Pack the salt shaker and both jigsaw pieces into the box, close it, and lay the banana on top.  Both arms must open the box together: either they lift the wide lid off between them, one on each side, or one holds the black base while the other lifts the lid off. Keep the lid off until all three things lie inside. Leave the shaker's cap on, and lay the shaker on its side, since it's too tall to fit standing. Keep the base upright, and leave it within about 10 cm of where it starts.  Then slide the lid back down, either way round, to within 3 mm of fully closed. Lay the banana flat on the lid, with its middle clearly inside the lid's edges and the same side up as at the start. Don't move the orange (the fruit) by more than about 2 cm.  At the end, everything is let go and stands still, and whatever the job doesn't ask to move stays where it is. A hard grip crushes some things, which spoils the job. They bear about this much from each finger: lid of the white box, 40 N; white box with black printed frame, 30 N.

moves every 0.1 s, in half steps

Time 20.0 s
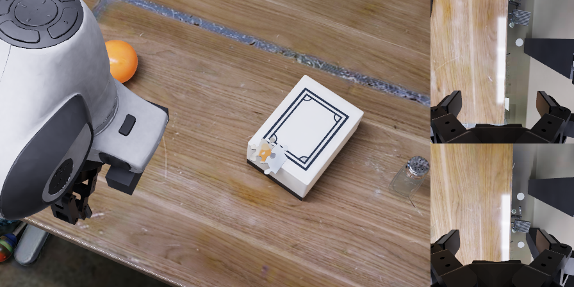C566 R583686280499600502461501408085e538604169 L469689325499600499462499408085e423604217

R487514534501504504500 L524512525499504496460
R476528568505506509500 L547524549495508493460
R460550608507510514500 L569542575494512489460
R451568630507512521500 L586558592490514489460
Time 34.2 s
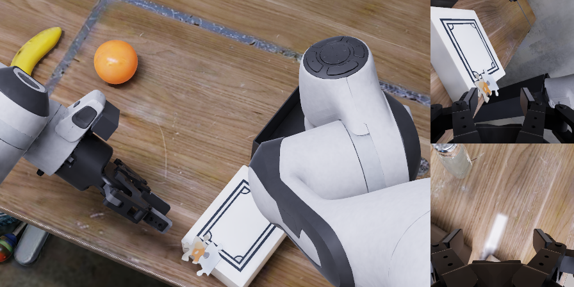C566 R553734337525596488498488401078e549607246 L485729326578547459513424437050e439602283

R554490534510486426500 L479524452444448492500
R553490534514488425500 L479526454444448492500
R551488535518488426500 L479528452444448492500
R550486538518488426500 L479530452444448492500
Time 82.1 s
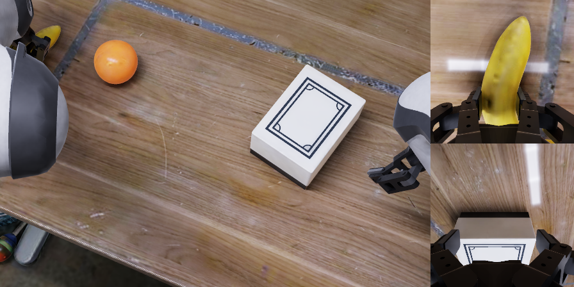C566 R567728352462588527440499420084e563606243 L418758411500600500593500464035e443628316

L533398461497504503490
L555382451495504504490
L597394438493506505490
L626412430493506505490
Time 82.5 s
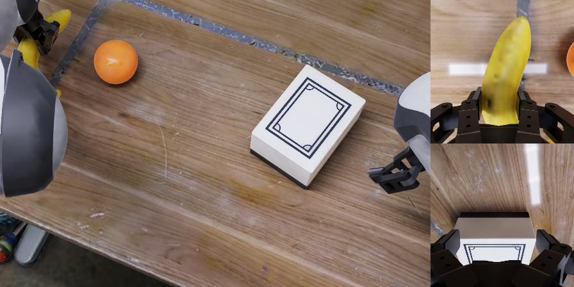C566 R567728352462588527440499420084e563606243 L427743409501600502592500460035e446620308

L646430422491508505490
L651440418491508505490
L649446419491508505490
L644448421493508505490
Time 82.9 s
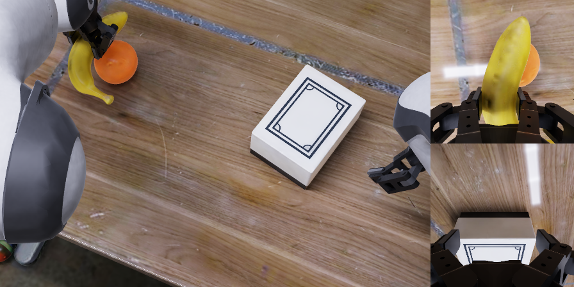C566 R567728352462588527440499420084e563606243 L453735402501600501588500453035e452613299

L640452422493508505490
L637456426493508505490
L638462429494508506490
L638468436494508508490
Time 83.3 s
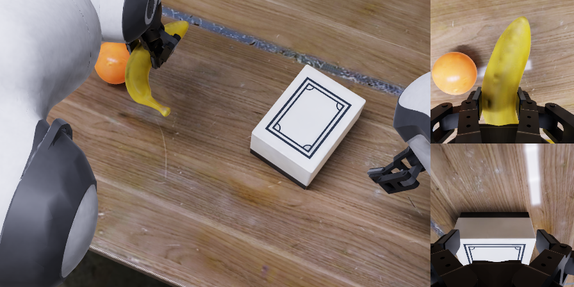C566 R567728352462588527440499420084e563606243 L478729394502600501585498447035e456609292

L641482443495508510490
L642492451495508510490
L643502453495508510490
L642506458495508510490
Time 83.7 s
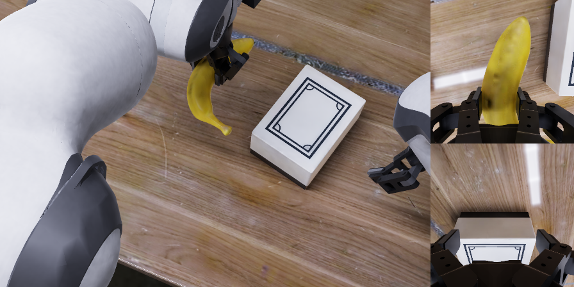C566 R567728352462588527440499420084e563606243 L504727385503600500581498441035e462609289

L642514462496508512490
L643520466498508511490
L636522471498506511490
L630522473498506513490
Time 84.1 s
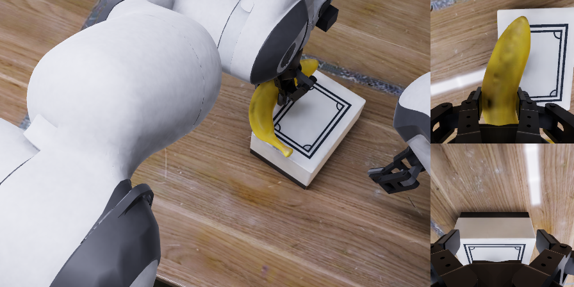C566 R567728352462588527440499420084e563606243 L525728378503600499577497436035e468611288

L593534488500504511490
L560544502501502510490
L521554512501498510490
L498556518501498508490
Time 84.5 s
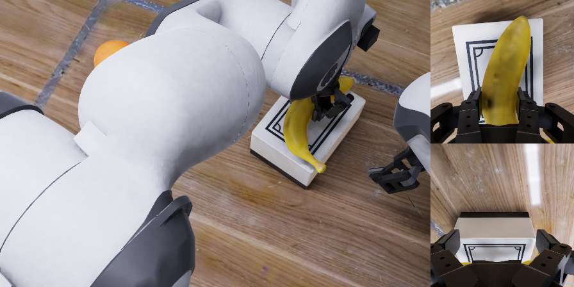C566 R567728352462588527440499420084e563606243 L539733374502600498574497433035e475616290

L485542524503498508490
L482528528502498506490
L486514526
L489506523
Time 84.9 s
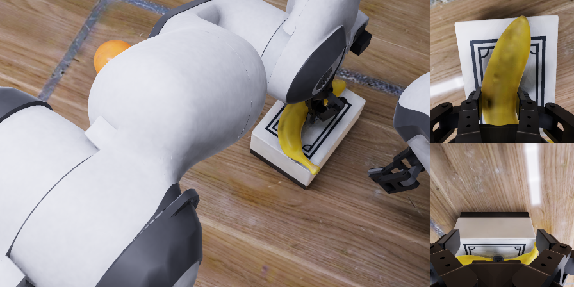C566 R567728352462588527440499420084e563606243 L537738375501600498575498434035e476618292

L494504519
L497506516
L498506513
L498506513
L498506513
L498508513
L496508512
L496508512
L496508512
L496508512
L496508512
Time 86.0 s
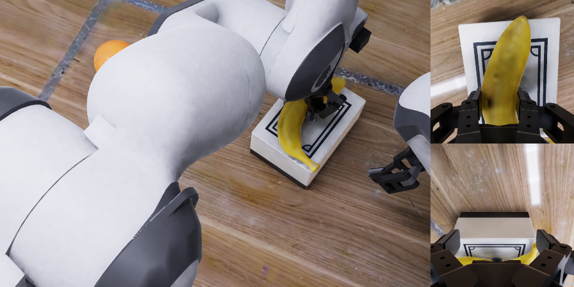C566 R567728352462588527440499420084e563606243 L537738376501600498575498434035e476618292

L496508512
L497506510
L498502507
hold
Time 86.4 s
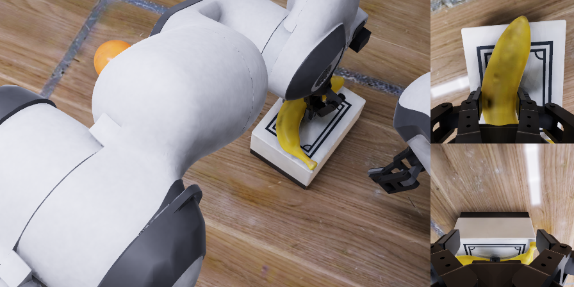C566 R567728352462588527440499420084e563606243 L537739378500600499574500433035e476619293

hold
L497498497
L497498497
L497498497
L497498497
L497498497
L497498497
L497498497
L498498494499498503527
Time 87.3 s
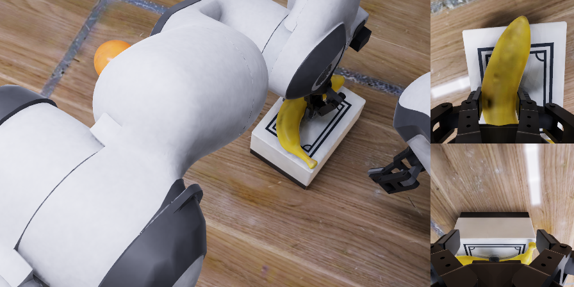C566 R567728352462588527440499420084e563606243 L537739378500600500574500433035e476619293

L498498494499498503527
L499498496498498501527
L501498496500500500519
L501498496500500500509
